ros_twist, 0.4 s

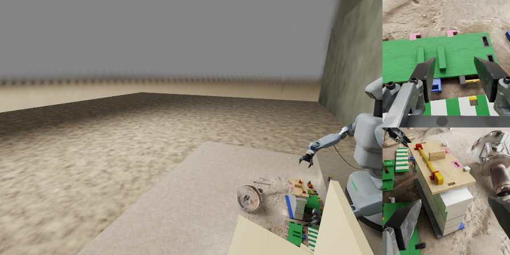R 392 -196 324, 30 84 -45, 95 -27 15, 79. L 370 370 112, 71 -13 -69, -16 -99 3, 45. Camera 602 1836 1219, 44 -86 -28, -89 -45 0

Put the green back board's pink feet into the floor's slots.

right_twist: {linear: {x: -0.006, y: -0.032, z: 0.006}, angular: {x: 0.21, y: -0.07, z: -0.13}}
right_gripper: {position: 0.080}
left_twist: {linear: {x: 0.023, y: 0.025, z: -0.067}, angular: {x: 0.05, y: 0.17, z: 0.18}}
left_gripper: {position: 0.045}
